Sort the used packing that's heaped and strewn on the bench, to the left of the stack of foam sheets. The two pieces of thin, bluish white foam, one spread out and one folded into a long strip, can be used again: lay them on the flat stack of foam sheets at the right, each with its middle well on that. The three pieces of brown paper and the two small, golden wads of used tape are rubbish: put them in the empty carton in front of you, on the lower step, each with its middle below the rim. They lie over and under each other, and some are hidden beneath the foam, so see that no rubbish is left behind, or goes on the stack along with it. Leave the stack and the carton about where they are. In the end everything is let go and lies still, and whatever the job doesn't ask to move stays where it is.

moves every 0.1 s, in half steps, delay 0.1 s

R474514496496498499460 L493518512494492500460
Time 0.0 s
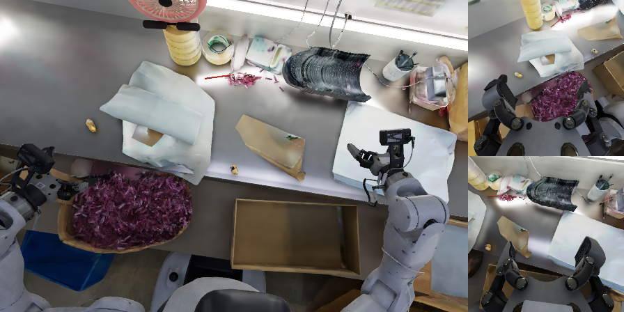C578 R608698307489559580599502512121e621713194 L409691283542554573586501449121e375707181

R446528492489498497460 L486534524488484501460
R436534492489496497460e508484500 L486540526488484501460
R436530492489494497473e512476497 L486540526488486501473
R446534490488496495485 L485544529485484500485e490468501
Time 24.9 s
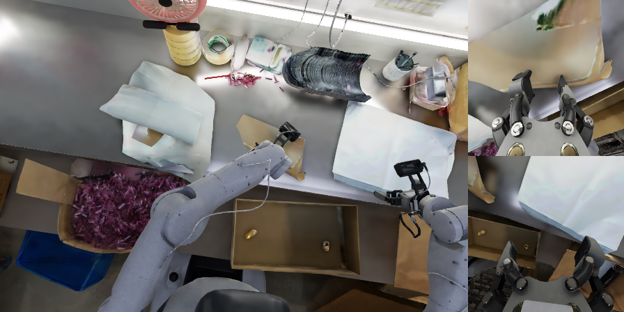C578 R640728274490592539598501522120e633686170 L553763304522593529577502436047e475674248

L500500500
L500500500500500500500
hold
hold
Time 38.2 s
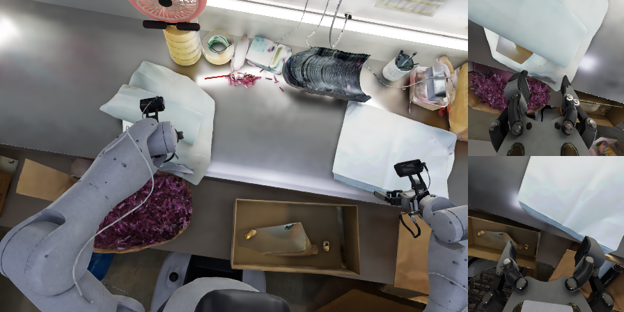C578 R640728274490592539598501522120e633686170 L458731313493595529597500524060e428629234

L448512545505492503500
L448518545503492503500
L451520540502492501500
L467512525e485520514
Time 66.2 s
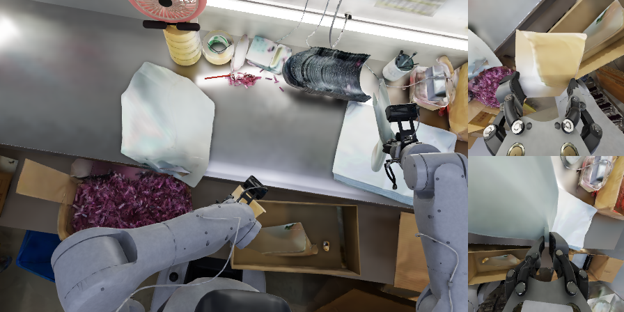C578 R629697305521586546596473505008e619654196 L516736249507599513576503436085e451623228

R577502492501506498493 L554500453501506498490
R575502495501504498493 L554500453502506499490
R577506492501504498493 L552504453502506499490
R578508492501506496493 L554510453501506498490
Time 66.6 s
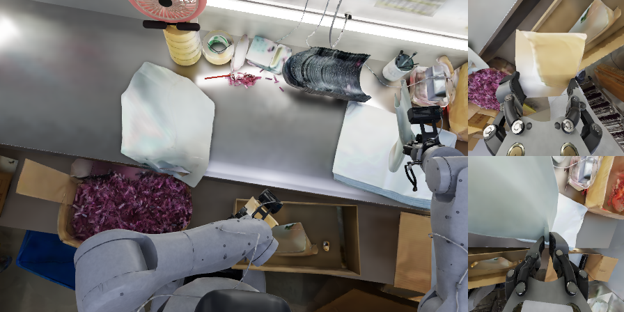C578 R644696304525585547596471503008e620655194 L527736239508599513574503433085e458625227

R577508492501506496493 L552512453500506500490
R575514493503506495493 L548522456500506500490
R575520493503506495493 L545534459502506499490e545532513
R572524491501506498493 L541540458500506500490e543536515
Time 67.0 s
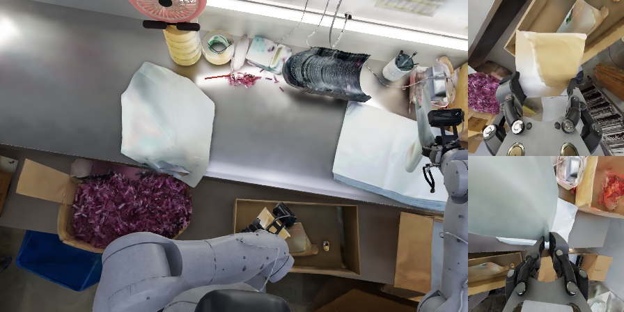C578 R659697303529582549595467499008e621657194 L537739231509599514572503431085e467628226

R562540492 L536550464
R552558492496502501493 L526560474
R545566490494500502493 L519562478
R527570493493500504493 L510564485
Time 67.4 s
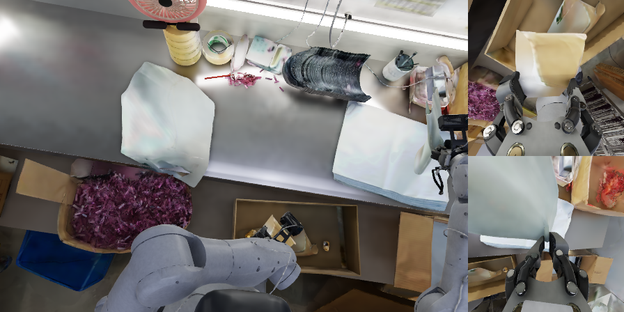C578 R670704303530582549594467497008e622661195 L543749225510599513570502429085e476636229

R511576493491498506493 L506570492e525558531
R503580495490496509493 L503570495e518564537
R495578495492496508493e505534511 L502570491
R489578497493498506493e506536507 L499572496
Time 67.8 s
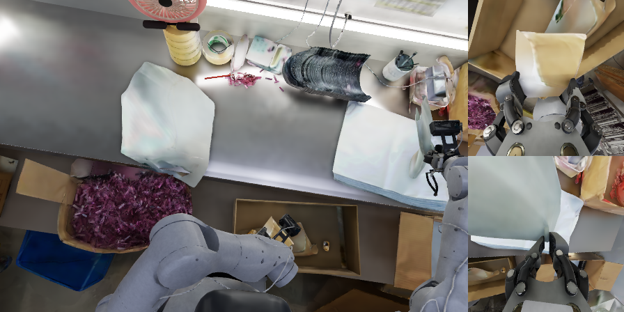C578 R672718302525586545596471501008e623666197 L545763224510599513570503429085e481646234

R481576499494498508493 L498570499
R482578496493496506493 L499570498e510570528
R483576498493496506493 L499570498e504578532
R484572496491498506493 L500566492
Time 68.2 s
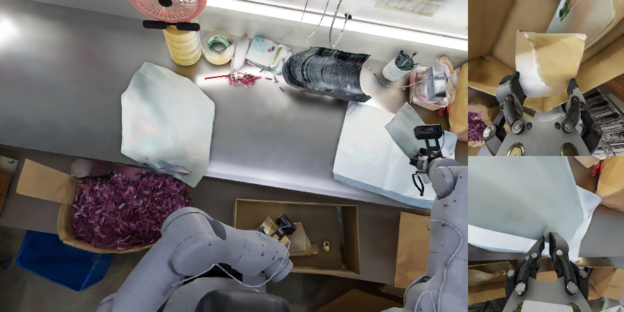C578 R669733302520588543597476504008e624671199 L545777224509599514570503429085e485657237

R491550496495498503493 L499542498
R491540498497498503493 L499534498
R491538498497498503493 L502534499e497542513
R493538496494498502493 L499532498e495544514
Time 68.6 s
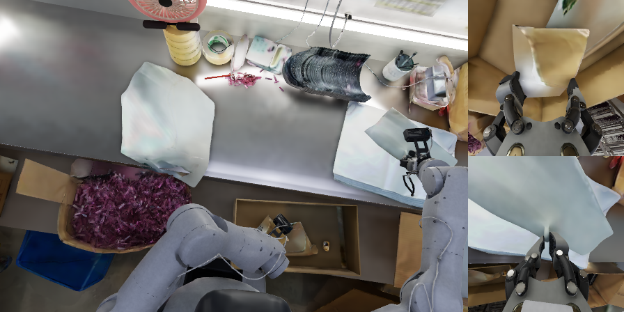C578 R667742302517590541598479506008e623674200 L545786223509599513570503429085e486666239

R493530498 L501526496
R496526499497498503493 L501520502
R496522499 L501518502
R498518499 L502514499
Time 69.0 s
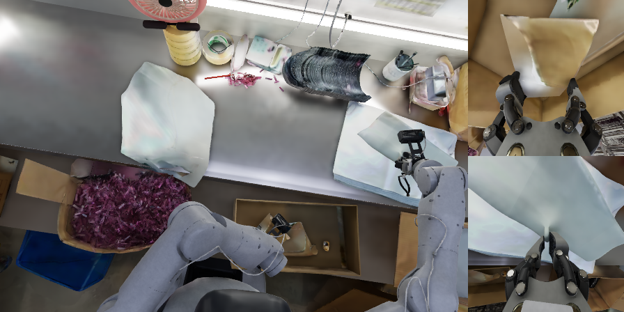C578 R665748301515591539598481507008e623676202 L544791223509599513571503429085e486672241

R496514499 L502512499
R496514499 L502510499
R498514499 L502510499
R497516497496500501493 L502510499
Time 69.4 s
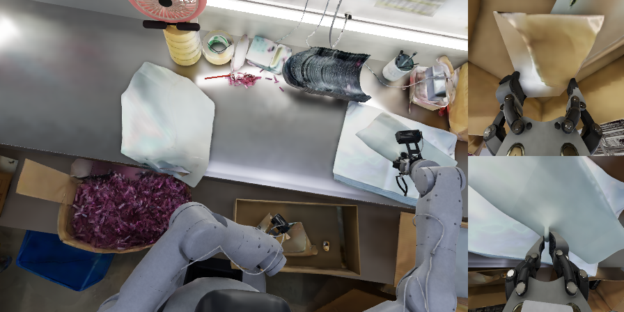C578 R665750302515591539598481507008e623677202 L544793223509599513571503429085e487673241

R497514497 L502508499
R498508499 L502504499
hold
hold
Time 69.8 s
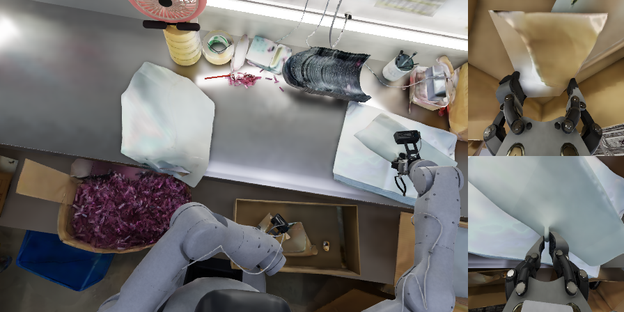C578 R664751301514591538598481508008e622677203 L545794223509599513571503429085e487674241

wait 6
R500500500500500500530 L500500500500500500530
R500500500500500500530 L500500500500500500530
R500500500500500500523 L500500500500500500525
R500500500500500500506 L500500500500500500508
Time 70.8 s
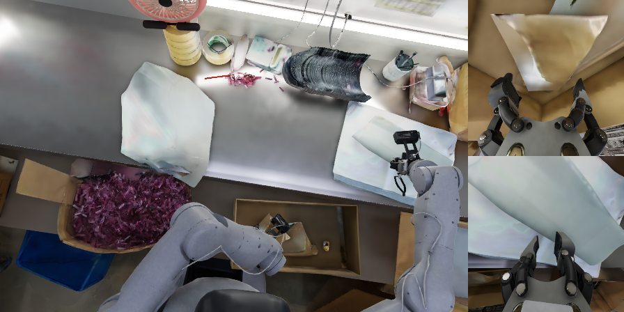C578 R664752301514592538598481508033e622677203 L545794223509599513570502429110e487674241

hold
hold
hold
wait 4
R468466504501500502524 L497452503500500500507
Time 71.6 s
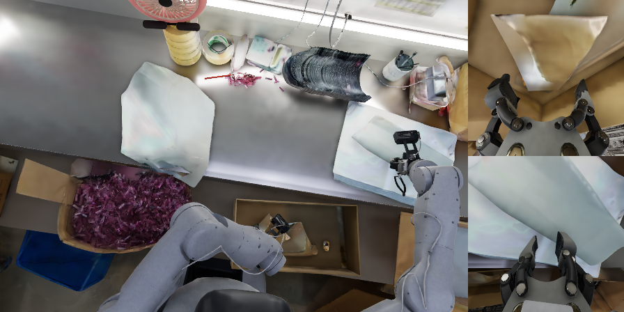C578 R664752301514592538598481508037e622677203 L545794223509599513570502429114e486673241

R436432509503498503524 L495404505500500500507
R426426518505496505514 L495398514502498499500
R436444515 L492416517502496499500
R440460510 L488426516e463450510
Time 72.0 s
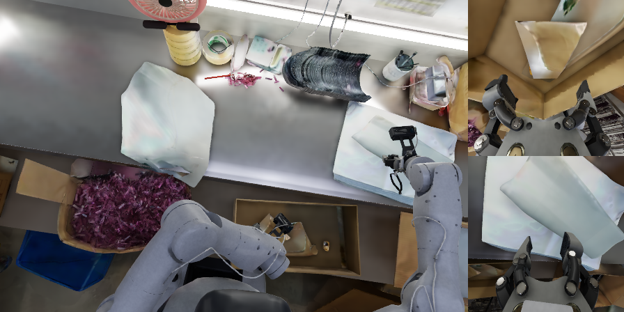C578 R653742302513592538598483508059e623672200 L544779224509599513571503429120e482663242

R458472507 L493448512499496498500
R456478507503498503500 L490450517501494498500
R446480508 L481442522502494499500
R433478512 L481430528502492499500e466434488
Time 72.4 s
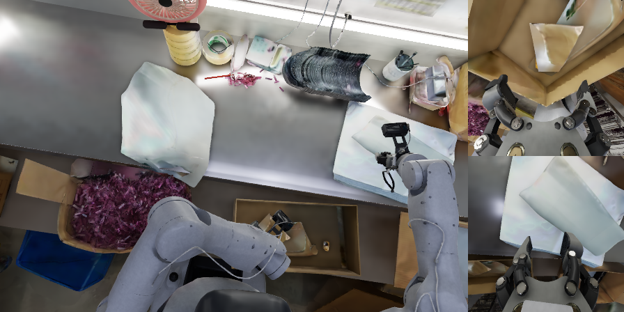C578 R644738303512592538598484508059e623670199 L541767227509599514573503432120e476655243

R451482511502498501500e501504498 L489452520e481446482
R449488509e502508499 L486454524502496499500
R442498507503500503500 L476446527502494499500
R430500508 L476434533501492498500
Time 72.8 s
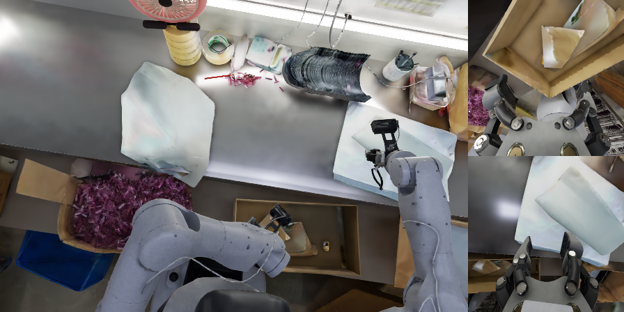C578 R633735305511591539599485508059e623670199 L538757232509598515576503435120e471645241

R451498509 L483454521502494499500e477450475
R447498510503498503500 L475460523502494499500e477448469
R437500511 L459456532502492501500
R422500510 L453448539502490499500
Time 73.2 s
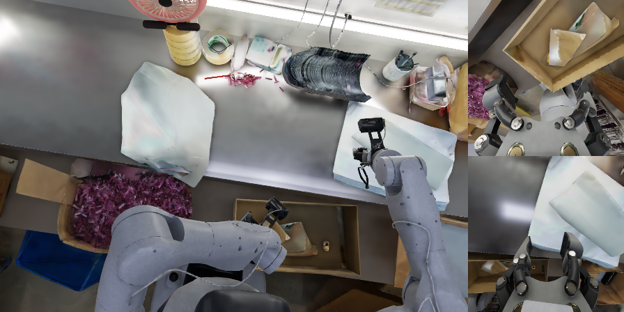C578 R622735306510591540599486507059e622670200 L533747237509598516578503438120e464636237

R421500513501496502500 L450458536503492497500
R421500513 L443468534502492499500e448460475
R424500512503498503500 L440474532502490499500e453462471
R422500510e487508522 L435480536504490499500
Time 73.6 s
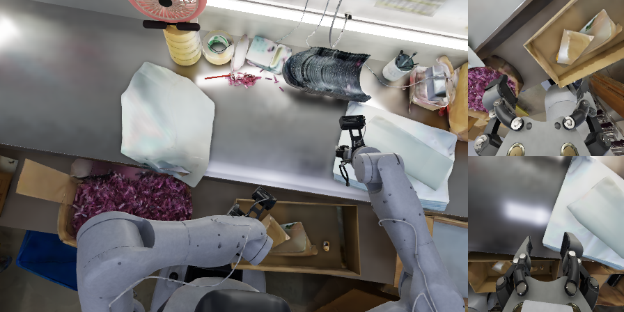C578 R608736308508591540599488508059e620669204 L523740244509598518582503443120e453629234

R424500510 L432488531502492499500
R420502511 L433492528500492500500
R422502510501498504500 L433494528500492500500
R421500513 L431496529500492500500
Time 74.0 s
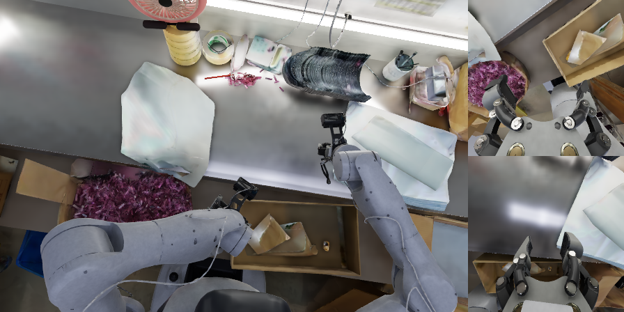C578 R593736310507591541599489508059e616669209 L510738250508598520585504447120e442625231

R424500512 L432496526500492500500
R422500510502496501500 L432496526502492499500
R422502510e475512529 L432496526501492498500
R422502510501498504500e473514530 L432496524499492498500
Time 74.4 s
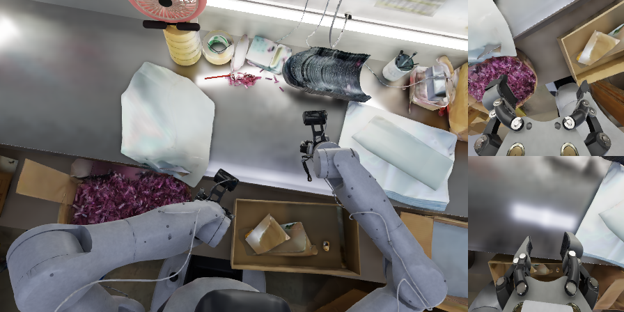C578 R579737312505591541599490508059e611669215 L497737256507597521587504451120e431624229

R420502509 L432496524500490500500
R422500510 L431498527500490500500
R423500512503498503500 L434498526500492500500
R423500512 L432496526502492499500
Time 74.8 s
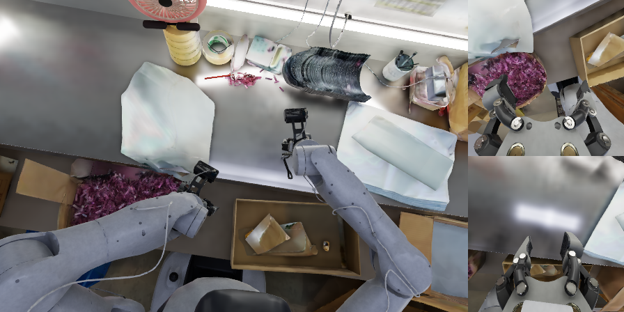C578 R564738314504591541599492509059e605671221 L483736262507597522590504456120e420625225

R424500510 L432496526501492498500e442512478
R422500510502496501500 L432496524499492498500e442514478
R422500510503496503500 L434498524499490498500
R422502510 L435496528501490498500
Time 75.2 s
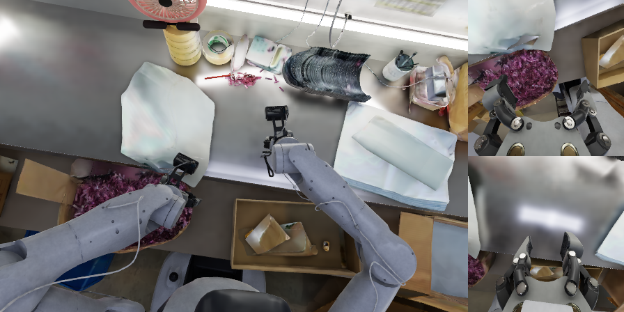C578 R549738316502590542599493510059e597671227 L469736267506597523592504461120e410626221

R424500510 L435496528502492499500
R422500510501498504500 L433496528502492499500
R422500510e448518524 L433496528499490498500
R424502510 L435496528499490498500
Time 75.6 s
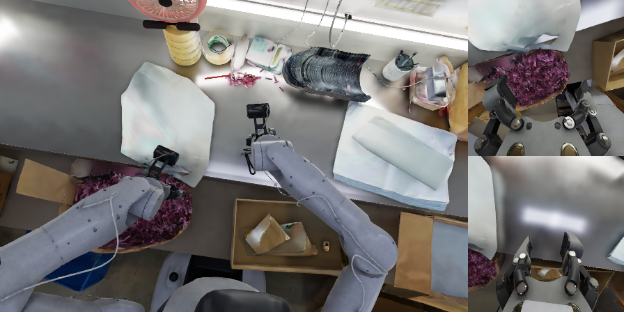C578 R535739318500590543599495510059e587673232 L456735273505597525594504465120e403628216

R420506509501500504500 L433496528502492499500
R422506508 L433496528502492499500e461522479
R423506508501498504500 L435498528501490498500e462524481
R423514508 L437498527501490498500
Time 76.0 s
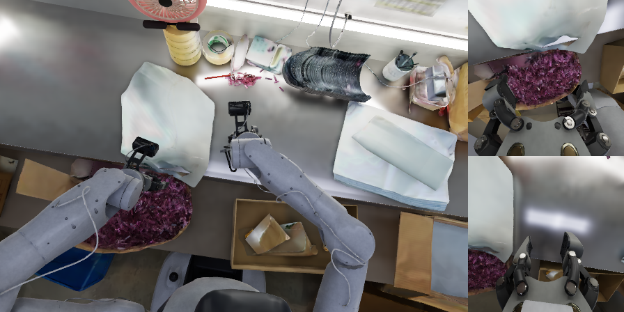C578 R520740320499590543599496510059e576676236 L443735279504596526595504470120e397631212

R426522509503498503500 L432496526499492498500
R427526507 L433496528499492498500
R433534505 L433498528502490499500
R436540507501500504500 L434498526502492499500
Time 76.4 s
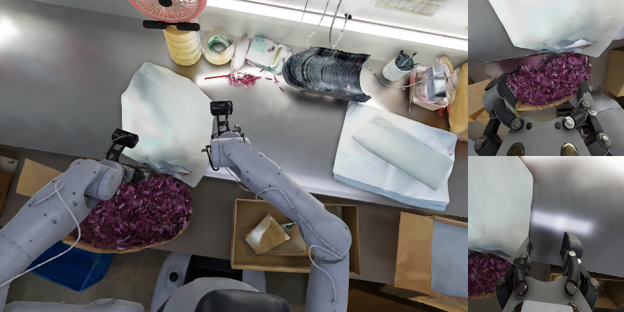C578 R506745322497590544599498511059e564680238 L429734285504596527597503475120e392634209

R441542505 L440498524501492498500
R463528502 L461498517501494498500e482518494
R472524503 L468500513500496500500e484516496
R479524506 L470498512
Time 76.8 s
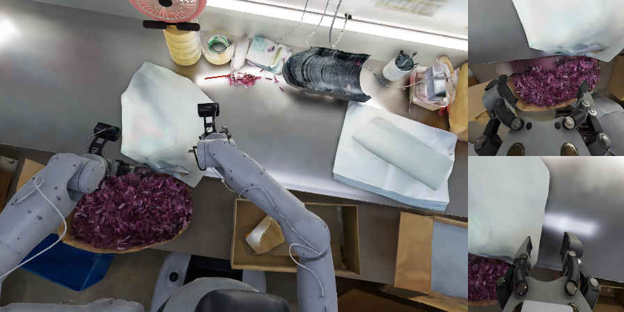C578 R497752323496590544599500511059e554685238 L419734289503596528598503479120e390636208

R478526502 L470498512500496500500
R482522501501500502500 L475502509
R486518502 L481502507499496498500
R488514501 L485502504
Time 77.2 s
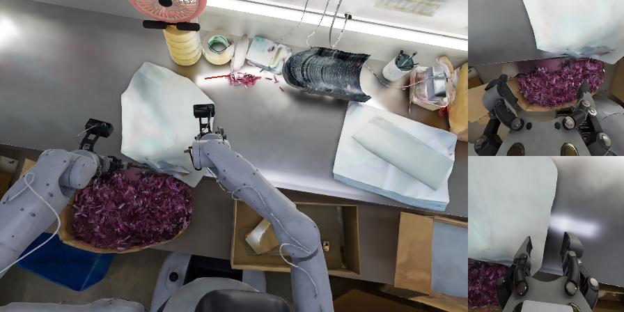C578 R493756323495589545599500511059e550688237 L414733292502596529598503481120e388637208

R488510503 L488502503
R490508503 L490502503
R494508502 L490502501
R494508502 L490502501
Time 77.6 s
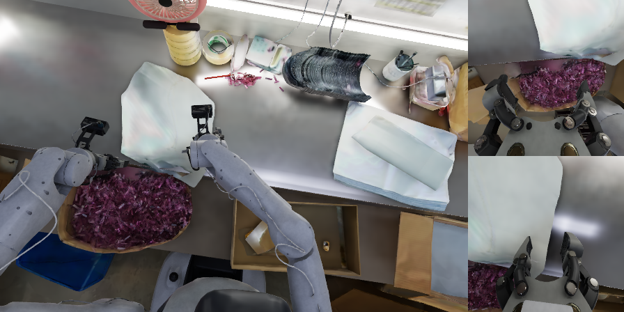C578 R491758323495589544599501511059e547690236 L411733293502596529598503482120e388638208

R494508502 L490502503500498500500
R494506502 L492502502
L498502499
hold
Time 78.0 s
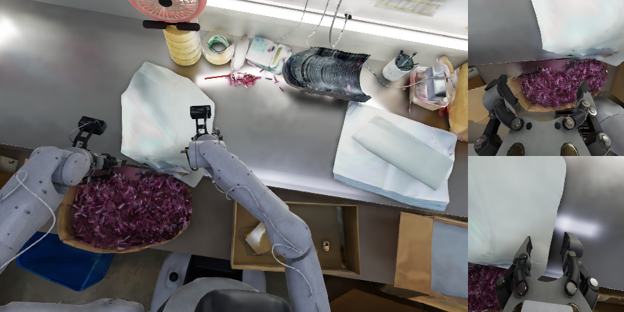C578 R490760323495590544599501511059e546690236 L409733293502596529598503483120e388638208

hold
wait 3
R501506502
R501512502
R500512500
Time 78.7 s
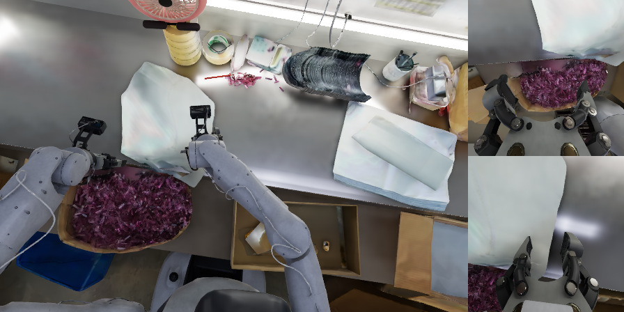C578 R490761324495589545599500511059e545691236 L409733293502596529599503483120e388638208

R500512500
R500514500
R500514500
R499514498
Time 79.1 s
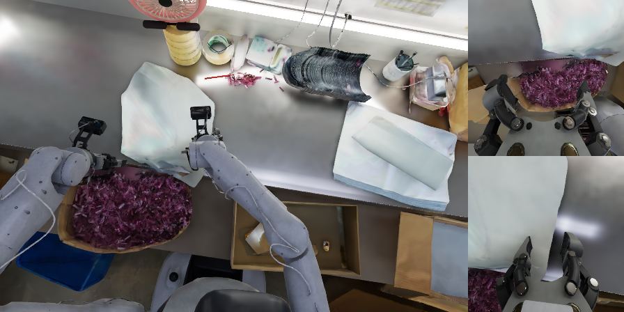C578 R490763324495589545599500511059e545692236 L410733293502596529599503483120e388638208

R500514500
R500512500
R500512500
R500514500
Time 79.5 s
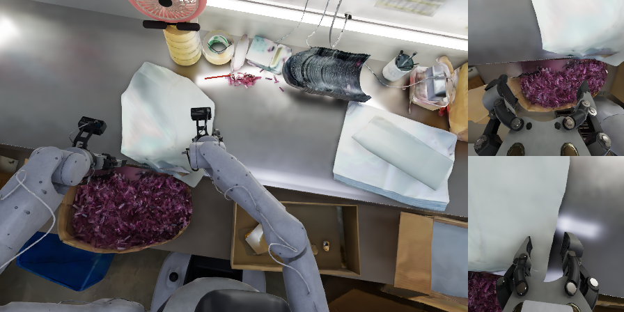C578 R490766324495589545599500511059e544694235 L410733293502596529599503483120e388638208

R499514498
R499514498
R500514500
R500512500
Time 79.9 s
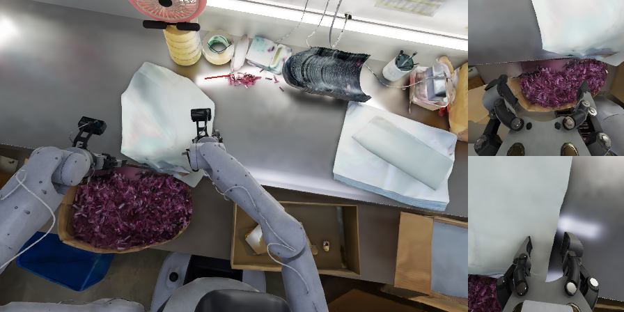C578 R490768324495589545599501511059e543695235 L410733293502596529599503483120e388638208

R500512500
R500514500
R499514498
R500500500
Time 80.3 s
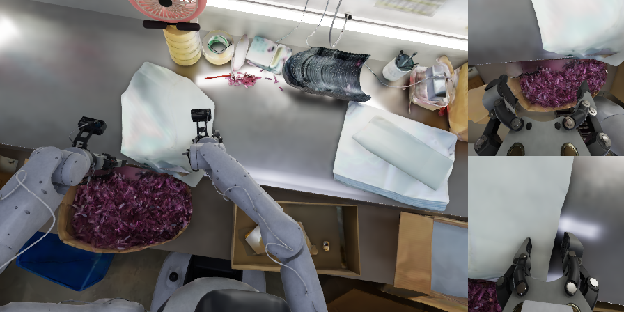C578 R490770325495589546599500511060e542696235 L410733293502596529599503483120e388638208

R500500500500500500500
R500500500
hold
hold
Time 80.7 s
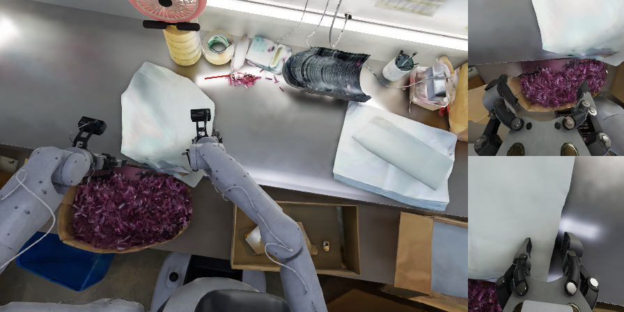C578 R490770325495589546599500511060e542696234 L410733293502596529599503483120e388638208

hold
R502500499500500500460
R502500499500500500460
R499500498500500500460
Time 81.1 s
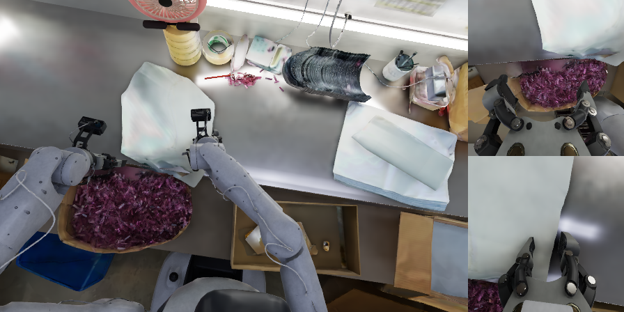C578 R490769325495589546599500511038e542696234 L410733293502596529599503483120e388638208

R499502498498500501471
R499500498500500500484
hold
hold
